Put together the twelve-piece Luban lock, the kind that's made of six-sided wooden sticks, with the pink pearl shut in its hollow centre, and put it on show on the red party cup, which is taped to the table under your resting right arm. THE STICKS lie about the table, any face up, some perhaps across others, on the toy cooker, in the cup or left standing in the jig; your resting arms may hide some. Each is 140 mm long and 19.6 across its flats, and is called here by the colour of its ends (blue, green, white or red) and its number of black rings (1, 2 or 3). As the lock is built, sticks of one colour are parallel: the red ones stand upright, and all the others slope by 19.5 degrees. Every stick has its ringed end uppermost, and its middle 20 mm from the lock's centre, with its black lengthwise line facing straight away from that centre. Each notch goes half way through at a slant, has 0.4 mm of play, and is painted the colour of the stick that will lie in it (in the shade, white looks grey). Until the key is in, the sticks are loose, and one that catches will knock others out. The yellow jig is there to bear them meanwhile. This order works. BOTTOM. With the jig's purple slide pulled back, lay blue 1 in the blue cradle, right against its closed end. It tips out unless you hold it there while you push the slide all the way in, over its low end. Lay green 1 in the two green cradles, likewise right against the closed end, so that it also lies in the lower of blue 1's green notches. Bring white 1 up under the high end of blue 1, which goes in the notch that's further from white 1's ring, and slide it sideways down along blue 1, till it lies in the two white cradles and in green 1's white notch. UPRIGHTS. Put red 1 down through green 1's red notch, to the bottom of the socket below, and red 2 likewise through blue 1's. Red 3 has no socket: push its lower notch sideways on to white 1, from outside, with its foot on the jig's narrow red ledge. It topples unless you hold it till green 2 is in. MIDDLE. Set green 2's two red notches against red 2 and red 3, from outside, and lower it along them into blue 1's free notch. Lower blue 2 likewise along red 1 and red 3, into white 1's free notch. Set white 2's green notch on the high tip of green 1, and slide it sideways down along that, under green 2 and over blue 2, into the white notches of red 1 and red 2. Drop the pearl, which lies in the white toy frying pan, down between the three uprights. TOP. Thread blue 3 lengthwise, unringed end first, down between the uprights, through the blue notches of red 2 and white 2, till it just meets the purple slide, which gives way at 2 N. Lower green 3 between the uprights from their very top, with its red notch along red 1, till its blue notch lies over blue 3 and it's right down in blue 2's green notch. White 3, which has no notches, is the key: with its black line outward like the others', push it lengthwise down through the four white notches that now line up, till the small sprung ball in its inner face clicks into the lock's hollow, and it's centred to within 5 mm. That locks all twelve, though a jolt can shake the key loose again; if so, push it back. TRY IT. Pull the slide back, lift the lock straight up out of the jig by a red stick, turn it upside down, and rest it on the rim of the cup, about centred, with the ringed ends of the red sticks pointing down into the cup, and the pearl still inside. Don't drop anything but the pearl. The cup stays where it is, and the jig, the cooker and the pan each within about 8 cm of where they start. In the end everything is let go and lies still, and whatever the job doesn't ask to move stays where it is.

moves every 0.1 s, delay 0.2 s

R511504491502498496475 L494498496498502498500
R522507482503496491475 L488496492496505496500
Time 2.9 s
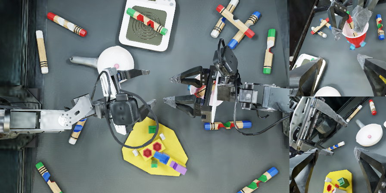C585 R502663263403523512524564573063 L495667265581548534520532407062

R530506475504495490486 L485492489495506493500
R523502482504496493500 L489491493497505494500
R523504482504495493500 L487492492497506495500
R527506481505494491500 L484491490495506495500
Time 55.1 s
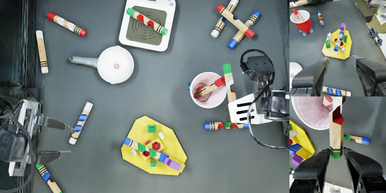C585 R545680248472596496595528514021 L450653232584552483480500402037

R475489478495500504490
R471488473495500504490
R478491479497500504490
R478494479496500504490
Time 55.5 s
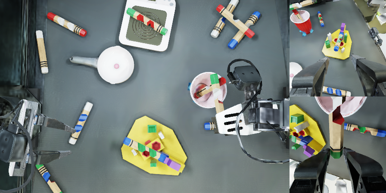C585 R536676241469595491594532513021 L450653232584552483480500402037

R475496476495500504490
R471495471494500504490
R479495479496500503490
R480498478496501503490
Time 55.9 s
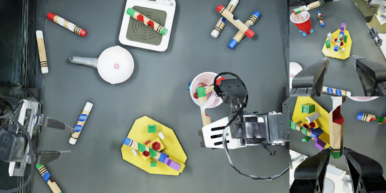C585 R528675232466593487593536511021 L450653232584552483480500402037

R477500475495502504490
R473502469494501504490
R480500478495501503490
R479499479495502504490
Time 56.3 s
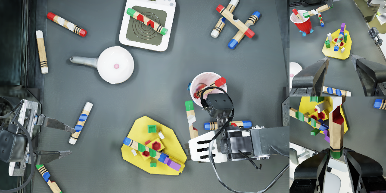C585 R520676223463591482592539507021 L450653232584552483480500402037

R475501477494503504490
R471502472493503505490
R480500479495502504490
R479499479495503504490
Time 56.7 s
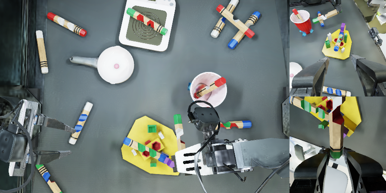C585 R512678215460589478591542502021 L450653232584552483480500402037

R474499477494504505490
R471501472492504505490
R479498480494503504490
R482501485495503504490
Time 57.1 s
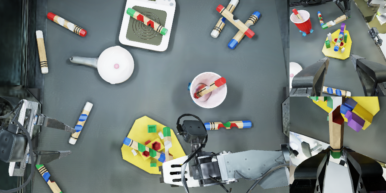C585 R504680207456586474589544495021 L450653232584552483480500402037

R482505487495503504490
R482506487496503504490
R487501491497502503490
R493501496498501503490
